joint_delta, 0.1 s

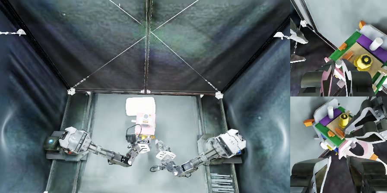R joints 30 7 30 -68 76 0, 8 -87 176, 80 42 -43, 4 68 73, 29. L joints -18 19 14 -107 -63 14, 30 -24 147, 72 -50 -48, 5 73 -69, 10. Camera -212 12 1254, 44 -1 -90, 2 -100 2

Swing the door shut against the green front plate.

R500500500500500500499 L503500501505500501515
